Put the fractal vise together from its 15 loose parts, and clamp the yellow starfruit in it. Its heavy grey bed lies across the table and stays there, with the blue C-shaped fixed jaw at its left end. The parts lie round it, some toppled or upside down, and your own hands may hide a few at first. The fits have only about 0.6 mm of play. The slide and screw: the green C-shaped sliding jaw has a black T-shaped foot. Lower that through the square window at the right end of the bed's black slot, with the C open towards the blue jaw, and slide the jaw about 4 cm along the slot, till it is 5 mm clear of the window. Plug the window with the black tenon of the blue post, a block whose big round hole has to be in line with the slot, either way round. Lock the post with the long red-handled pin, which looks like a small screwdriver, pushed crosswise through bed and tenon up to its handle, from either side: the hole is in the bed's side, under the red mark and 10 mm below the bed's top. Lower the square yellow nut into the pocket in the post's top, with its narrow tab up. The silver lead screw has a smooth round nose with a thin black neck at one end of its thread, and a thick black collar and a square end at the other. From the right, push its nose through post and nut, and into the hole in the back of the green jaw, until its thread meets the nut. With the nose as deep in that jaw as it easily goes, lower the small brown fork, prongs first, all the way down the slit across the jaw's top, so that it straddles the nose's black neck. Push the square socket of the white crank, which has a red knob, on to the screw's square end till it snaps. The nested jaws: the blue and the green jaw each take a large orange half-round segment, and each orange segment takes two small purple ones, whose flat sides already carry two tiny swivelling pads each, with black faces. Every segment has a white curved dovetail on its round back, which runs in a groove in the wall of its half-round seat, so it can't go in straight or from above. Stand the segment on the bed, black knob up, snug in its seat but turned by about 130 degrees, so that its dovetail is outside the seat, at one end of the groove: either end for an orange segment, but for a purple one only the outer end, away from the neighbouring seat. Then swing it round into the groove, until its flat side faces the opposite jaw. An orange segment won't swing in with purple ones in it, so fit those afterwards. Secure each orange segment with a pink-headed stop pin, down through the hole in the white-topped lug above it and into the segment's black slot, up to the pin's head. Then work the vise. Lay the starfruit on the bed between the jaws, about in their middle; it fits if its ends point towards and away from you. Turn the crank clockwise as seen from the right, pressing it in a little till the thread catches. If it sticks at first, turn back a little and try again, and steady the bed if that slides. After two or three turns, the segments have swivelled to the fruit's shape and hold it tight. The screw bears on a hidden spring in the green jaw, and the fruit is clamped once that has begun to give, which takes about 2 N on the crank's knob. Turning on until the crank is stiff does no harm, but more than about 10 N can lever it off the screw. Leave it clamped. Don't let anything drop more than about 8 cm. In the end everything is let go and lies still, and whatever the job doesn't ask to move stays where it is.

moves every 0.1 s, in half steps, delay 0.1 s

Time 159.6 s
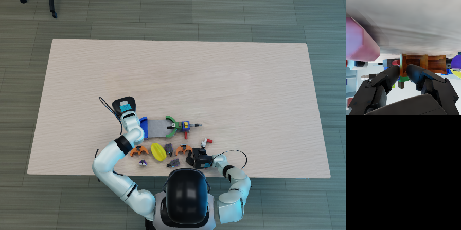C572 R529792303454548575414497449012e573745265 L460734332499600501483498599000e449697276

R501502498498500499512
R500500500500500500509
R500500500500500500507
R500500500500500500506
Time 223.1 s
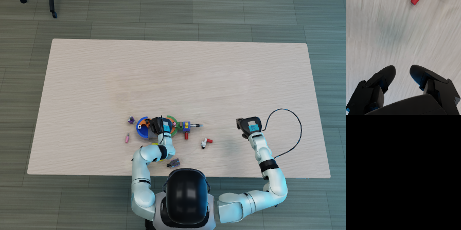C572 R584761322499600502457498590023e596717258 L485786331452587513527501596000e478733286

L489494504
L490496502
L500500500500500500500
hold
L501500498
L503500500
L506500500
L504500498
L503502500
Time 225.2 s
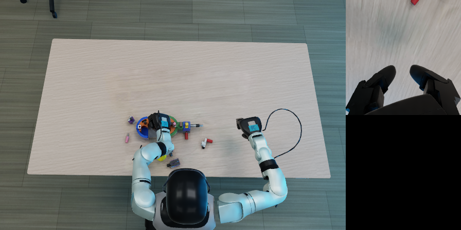C572 R584761322499600502457498590023e596717258 L483786336452587513527500596000e478733287

L495504506
L492504506
L489504506
L492504503
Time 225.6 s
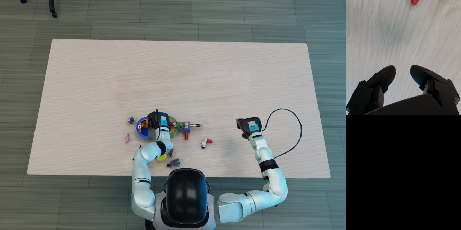C572 R584761322499600502457498590023e596717258 L482786337452587513527500596000e478733287

L489504504
L488504505
L490504502
L492506501
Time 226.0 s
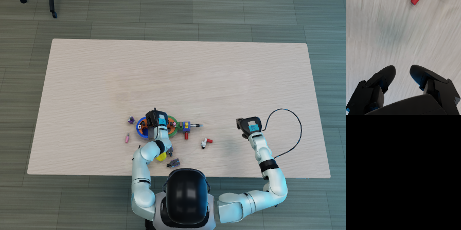C572 R584761322499600502457498590023e596717258 L479785339452587514526499597000e478732287

L494508500
L498510499
L500510497496504499500
L503512497496506499500
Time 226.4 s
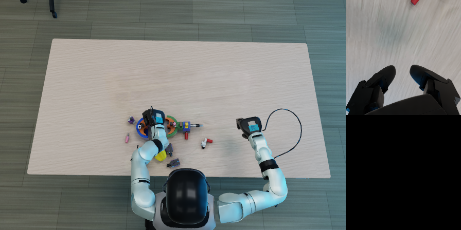C572 R584761322499600502457498590023e596717258 L476784340451586513524499597000e476732287

L505512497497506497500
L503512497497506497500
L495510496497504497500
L498508496
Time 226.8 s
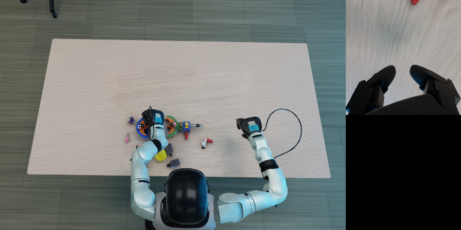C572 R584761322499600502457498590023e596717258 L474785340451586513524499597000e476732287

L505508497497506497500
L507508498497506497500
L507508498497506497500
L507508498
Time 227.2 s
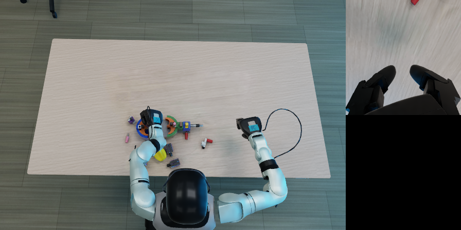C572 R584761322499600502457498590023e596717258 L473785340451586513525500597000e475732287

L507506498
L505506497
L505506497
L507506498
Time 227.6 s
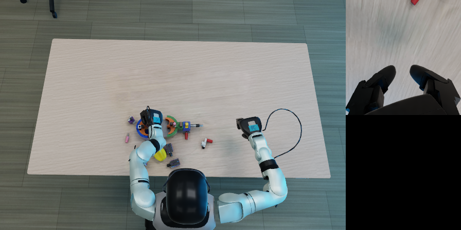C572 R584761322499600502457498590023e596717258 L473785340452586513526500597000e474732287

L505506497
L507506498
L507506498
L507500498
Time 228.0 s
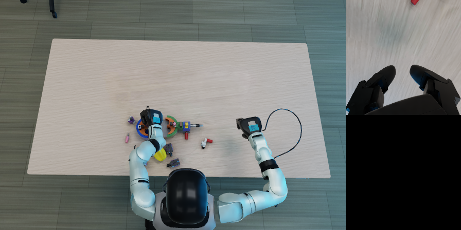C572 R584761322499600502457498590023e596717258 L473785340452587513526500597000e474732287

L510492501500500500500
L511480502500500500537
L513466506500500500537
L511456502500504500532
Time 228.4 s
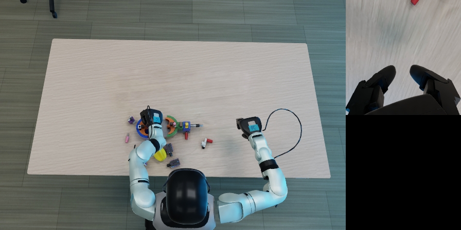C572 R584761322499600502457498590023e596717258 L474782341451586513526500597015e473729287

L507452495500506500521
L499450480502516501514
L495448472502526504510
L481458455505548510508
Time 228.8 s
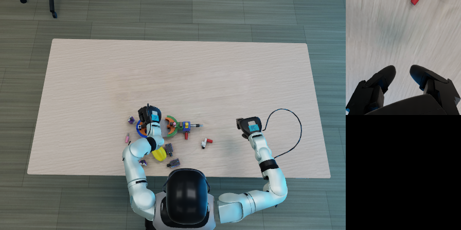C572 R584761322499600502457498590023e596717258 L471774340450585516529499596029e467722288

L474470441509564513507
L456496422511580518506
L454514415513592519506
L460552415511594518505
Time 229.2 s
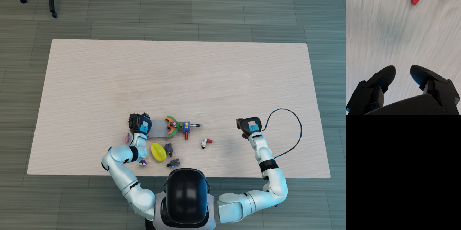C572 R584761322499600502457498590023e596717258 L458768328452575545565497576031e451716280

L461580416508588518505
L464592437508572515505
L459588459511556512505
L475566483508534507505
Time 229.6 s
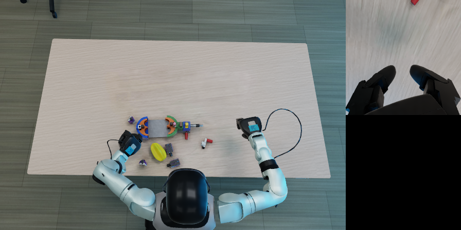C572 R584761322499600502457498590023e596717258 L451785314472570566593503537031e445723271

L482540503509514502505
L485514508506500500505e503526487
L490510502501496498505e499514489
L497502500498498499505
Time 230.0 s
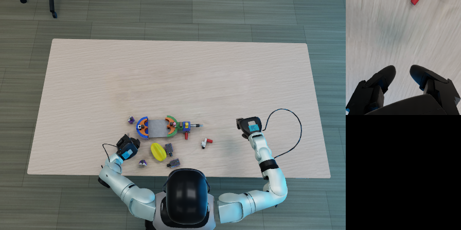C572 R584761322499600502457498590023e596717258 L449790315475567570595502531031e447731270

L500502500498498499505
L500504497498498499505
L500502497498498499505
L498502496498498499505
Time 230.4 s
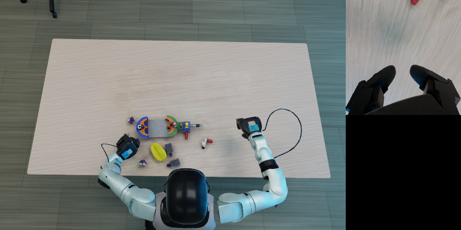C572 R584761322499600502457498590023e596717258 L449790315475566571595502531031e446731269

L498504496498498499505
L497502497498498499505
L498502499500498500505
L499500502500498500505
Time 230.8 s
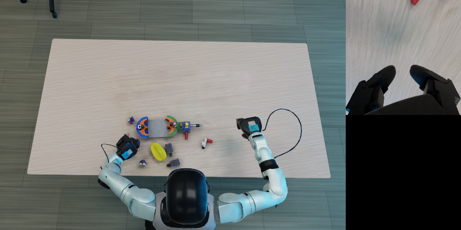C572 R584761322499600502457498590023e596717258 L449790315476567570595502531031e446731269

L499500502500500500505
L500500500500500500505
L500500500500500500505
L502500501500500500505
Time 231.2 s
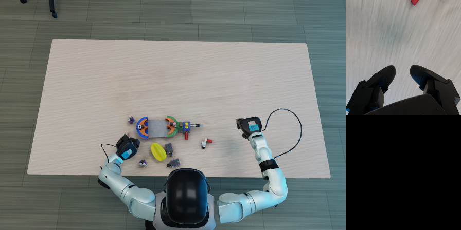C572 R584761322499600502457498590023e596717258 L449790315475567570595502532031e446732269

L503500500500500500505
L502504501500500500505
L500508503500500500505
L496512505500500500505
L495514506502500501505
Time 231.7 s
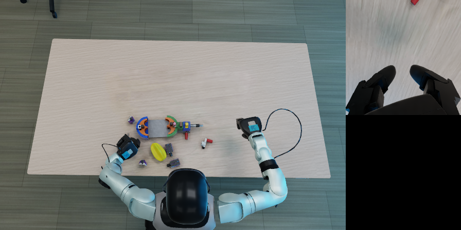C572 R584761322499600502457498590023e596717258 L449791315475567570595502532031e447732269

L495510506502500501505
L493508508502500501505
L493510505500500500505
L496510505500500500505
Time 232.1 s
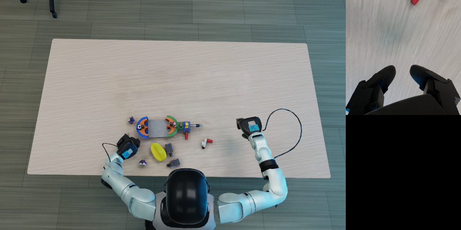C572 R584761322499600502457498590023e596717258 L449793316476567570595502531031e449736269

L495508503500498500505
L493508505500498500505
L495508503500500500505
L495506503502500501505
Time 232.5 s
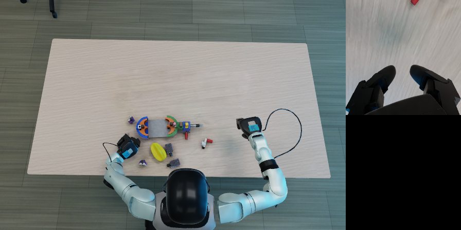C572 R584761322499600502457498590023e596717258 L449795316476567570595502531031e450738268

L496502502502498501505e498508487
L496502502499498502505e494504489
L499502502497500503467
L499502502499500502467
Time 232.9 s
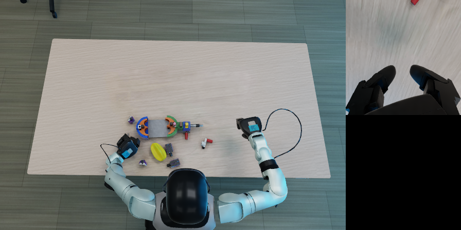C572 R584761322499600502457498590023e596717258 L448795317476566571595501532024e450739267

L497502497499500502478
L498502496499500502492
L497502497499500502492
L500502497498500499492
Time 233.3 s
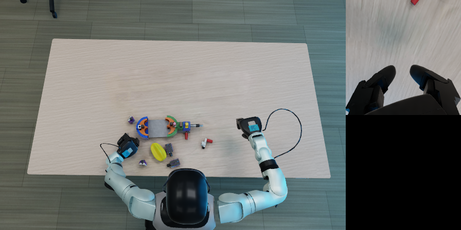C572 R584761322499600502457498590023e596717258 L448795317475566571595502532011e450739267

hold
hold
hold
hold
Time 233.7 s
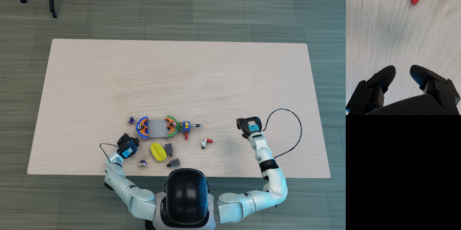C572 R584761322499600502457498590023e596717258 L448795317475566570595502532011e450738267

L503498497
L505494497
L508480499
L507466504
L512448510497494492493
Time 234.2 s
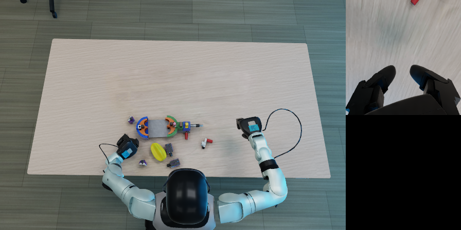C572 R584761322499600502457498590023e596717258 L448794316474568569594503533011e448735267

L516438512492488485493
L526434512479476469493
L534440513467468458493
L538452514459460449493
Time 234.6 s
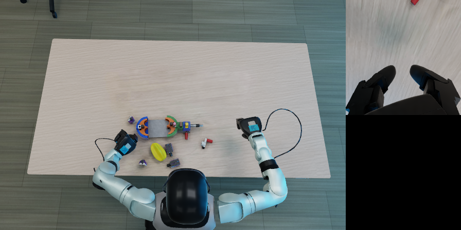C572 R584761322499600502457498590023e596717258 L448783318473575560590498543011e442723268

L538460517458454445493
L540462521459452443493
L536458526459450443493
L535456527459450443493
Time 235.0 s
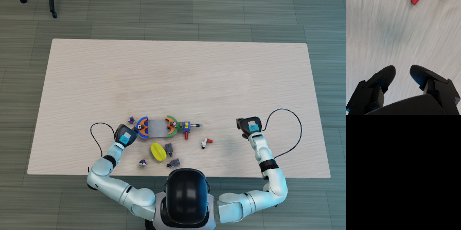C572 R584761322499600502457498590023e596717258 L452777320485594530572490568011e440714267

L536454529460450442493
L534452532462450443493
L531450535463450445493
L532450536465450446493
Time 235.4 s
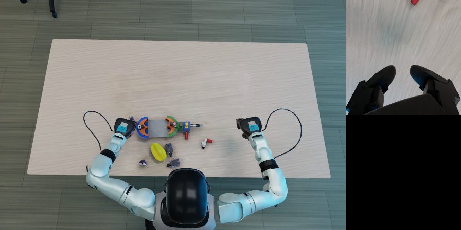C572 R584761322499600502457498590023e596717258 L455772322509600501545495589011e441711268

L537452537465450443493
L535462539466448444493
L533472539465448446493
L530482536469452450493
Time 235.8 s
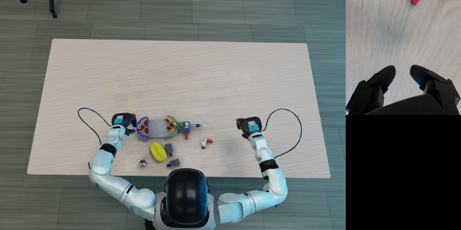C572 R584761322499600502457498590023e596717258 L460769325540590482517512598011e443711272

L524488534473456455493
L518498528482468466493
L513504525491476477493
L506502521500486487493
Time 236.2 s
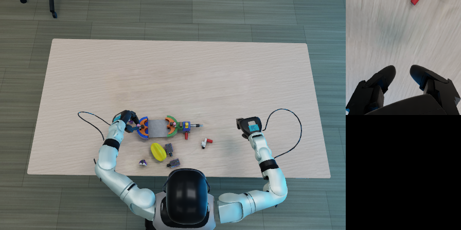C572 R584761322499600502457498590023e596717258 L463771327563575478499529596011e446715276

L507498519504492493493
L508490518505498494493
L510486516507498495493
L510482516507498495493
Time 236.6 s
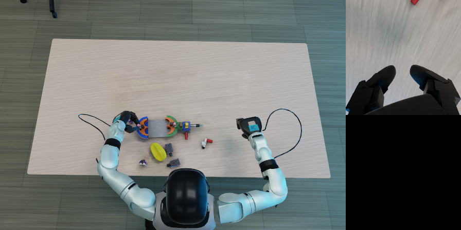C572 R584761322499600502457498590023e596717258 L463774328566572479496531595011e447717277

L511484515507498495493
L508484515505498497493
L508484515505498497493
L508486512
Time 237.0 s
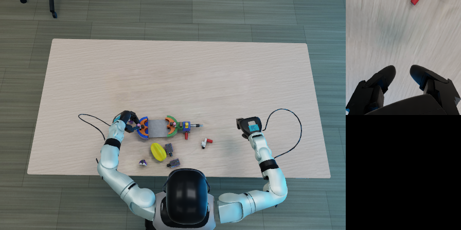C572 R584761322499600502457498590023e596717258 L463773328567572480496530595010e448717277

L506488511
L503494505
L503498503
hold
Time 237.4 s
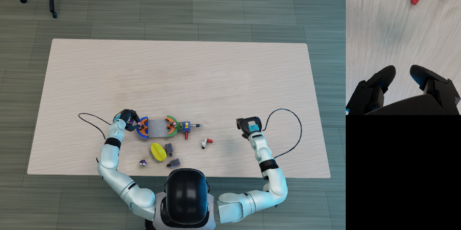C572 R584761322499600502457498590023e596717258 L464772329567572482496529596010e448717277

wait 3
L498502499497504503493
L497506497495508509493
L495510496494510510493
L495514493494508510493
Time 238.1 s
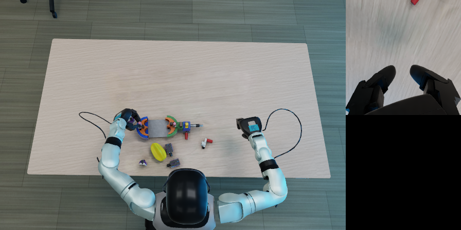C572 R584761322499600502457498590023e596717258 L464771330566572480497529596010e448717278

L494514495496504507493
L495512496496502505493
L495512496
L495514493
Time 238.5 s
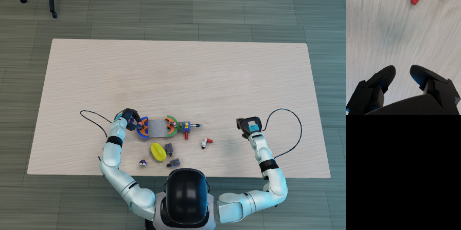C572 R584761322499600502457498590023e596717258 L465773330564573477498531595010e450718279

L495516493
L495516493
L494516495
L495518493
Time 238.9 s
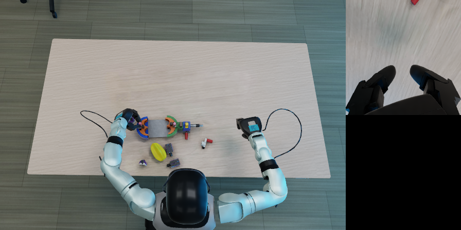C572 R584761322499600502457498590023e596717258 L464774330564573477499531595010e450718279

L495520490
L500500500500500500493
L500500500
hold
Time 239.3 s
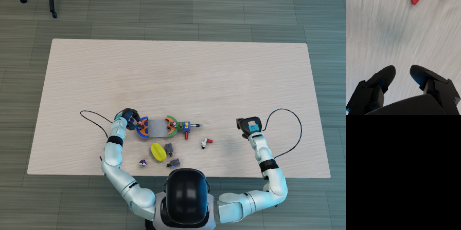C572 R584761322499600502457498590023e596717258 L464774331564574478498530595010e450719279

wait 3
L500500497
L500496497
L497496495507498501493
L492494493513496500493
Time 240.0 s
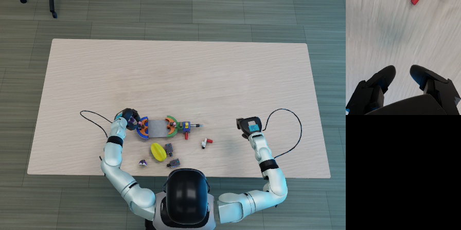C572 R584761322499600502457498590023e596717258 L464773330564574479498529596010e449719278

L492496493517494499493
L495500493515496497493
L500500497510498498493
hold
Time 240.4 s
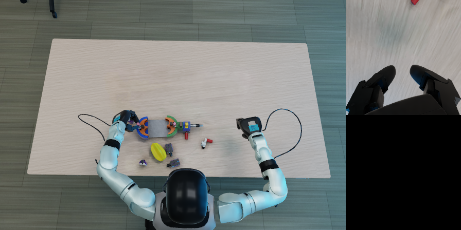C572 R584761322499600502457498590023e596717258 L462773329564576487496521598010e447718276

hold
hold
hold
hold
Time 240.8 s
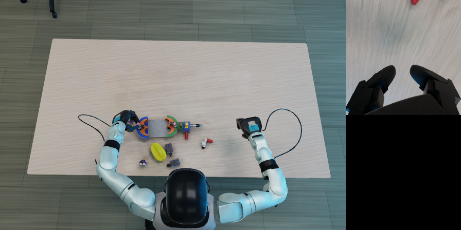C572 R584761322499600502457498590024e596717258 L463773329564576487496520598010e447718276

hold
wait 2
L500502500
L501504498
L501504498
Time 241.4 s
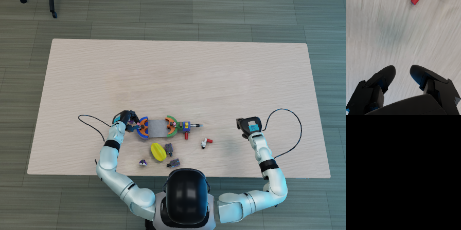C572 R584761322499600502457498590024e596717258 L462773329564575487495520598010e446718276

L503504500
L503504500
L503506500
L502506501
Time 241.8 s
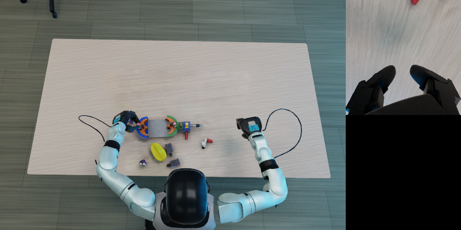C572 R584761322499600502457498590024e596717258 L463774329564575487495520598010e446718275

L502506501
L500506500
L500508500
L500508500
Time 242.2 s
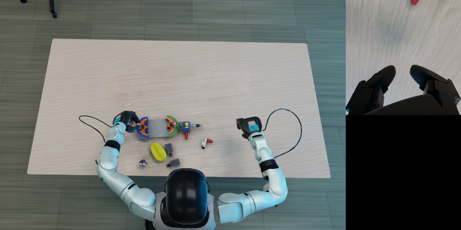C572 R584761322499600502457498590024e596717258 L463775329565575488495520598010e447719276

L500510500
L501512498
L500514497
L500514497
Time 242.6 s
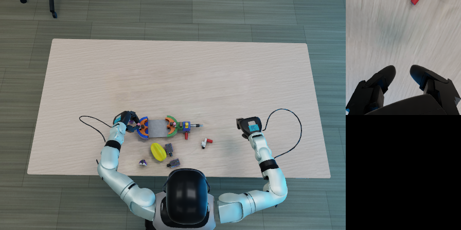C572 R584761322499600502457498590024e596717258 L463776330565575488495519598010e447720276

L500514497
L500512497
L500512497
L500512497
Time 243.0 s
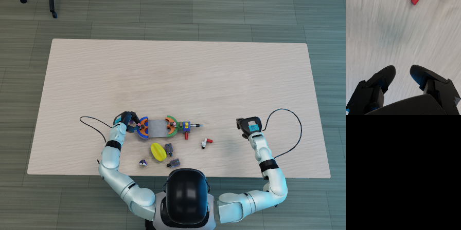C572 R584761322499600502457498590024e596717258 L463778330565575489495519598010e448721276

L501510496
L500508497
L500506497
L501506496
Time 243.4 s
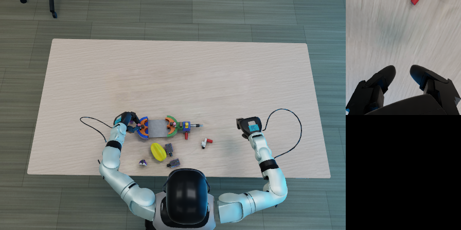C572 R584761322499600502457498590024e596717258 L463778330565575488495519598010e448722276

L500506497
L501506496
L503504497
L500504497
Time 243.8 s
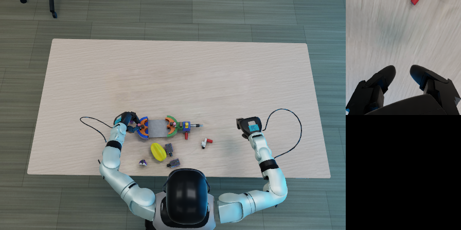C572 R584761322499600502457498590024e596717258 L463778330565575488495519598010e448722276

L500504497
L500500500500500500493
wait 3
L500500500500500500523
L500500500500500500523
L500500500500500500517
L500496503503500500512
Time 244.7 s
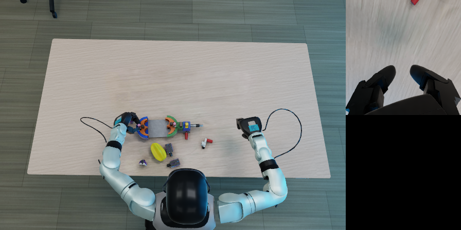C572 R584761322499600502457498590024e596717258 L463779329565575488495520598019e448722276

L496490505503500500509
L495484506503500500507
L489464506502502501506
L488448508502502501506
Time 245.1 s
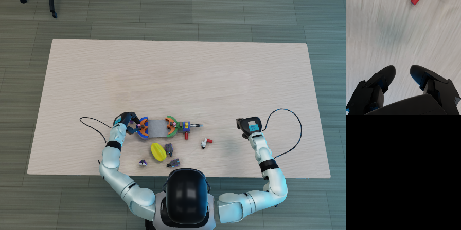C572 R584761322499600502457498590024e596717258 L462777329565575488495520598022e447720275

L493444483509516508506
L500450457514530515505
L514476414523556528505
L538502385529576533505
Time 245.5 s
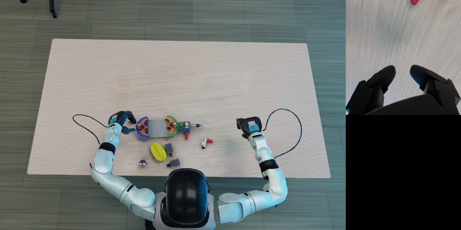C572 R584761322499600502457498590024e596717258 L459768325558580487504514599023e443713271

L548524362533590539509
L553538353533594539509
L547544366532584536508
L542546381529576530507
